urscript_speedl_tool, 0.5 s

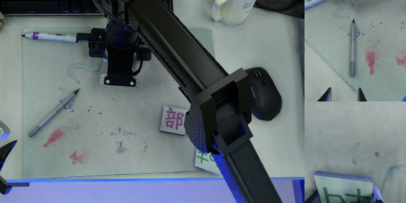R 13 856 437, 0 100 3, -100 -1 3, 51. L -187 804 237, 53 60 60, 75 -1 -66, 27. Camera 874, 9 93 37, 100 -9 0

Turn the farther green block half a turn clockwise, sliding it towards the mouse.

speedl(in_tool([0.000, 0.001, 0.000, 0.00, 0.01, 0.82]), a=5) # right
rq_move(129) # right
speedl(in_tool([0.000, 0.000, 0.000, 0.00, 0.00, 0.00]), a=5) # left
rq_move(177) # left
